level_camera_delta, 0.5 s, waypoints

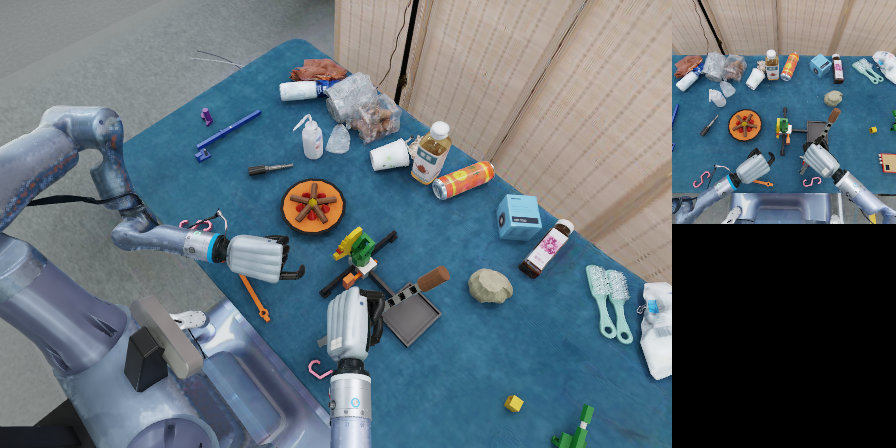R 71 675 178, 52 78 36, -43 -12 90, 13, tips -6 97 110, -21 114 140, -24 79 88, -41 80 80, -57 82 66. L -96 762 307, 49 83 25, 79 -31 -52, 48, tips 2 93 127, 19 132 151, 19 78 80, 37 82 73, 54 83 64. Camera 850, 0 89 46, 100 0 0

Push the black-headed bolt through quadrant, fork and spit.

R457416611525478440487i500501500r500500500 L448483587467440497498t500500500i500500500
